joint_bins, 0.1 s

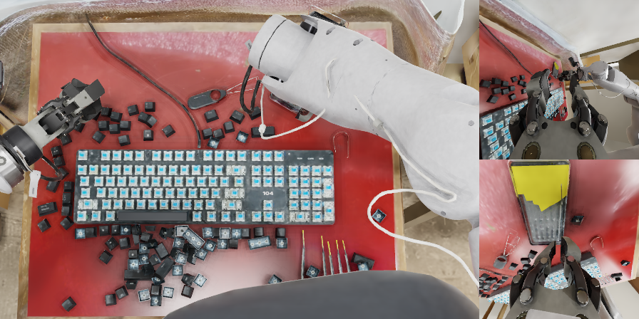R joints 12 -93 -62 -54 115 50 9, 501 -123 32, 6 -16 -99, -62 -78 9, 8. L joints 54 -33 -36 -85 -35 -23 -20, 503 201 178, 62 -76 -20, -17 -38 91, 35. Camera 190 18 1005, 22 -2 -97, -11 -99 0

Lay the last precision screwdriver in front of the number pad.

129 126 123 128 132 126 130 17 128 128 128 128 128 128 128 75
